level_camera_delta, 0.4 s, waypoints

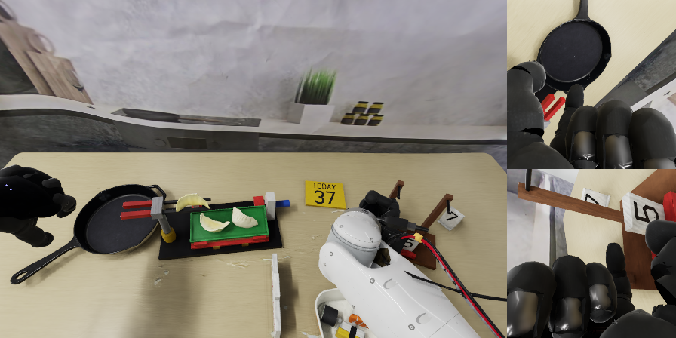R 322 545 326, 78 58 -26, -32 1 -95, 30, tips -41 -143 186, -24 -179 187, -26 -129 97, -21 -133 86, 2 -125 79. L -345 393 250, -8 100 -1, 0 0 100, 33, tips -39 128 201, -18 166 196, -20 121 110, -9 124 99, -1 121 84. Camera 615, -1 72 70, 100 1 0

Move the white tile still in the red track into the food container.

R530516486500508499497 L500500500500500500499t500500500i500500500
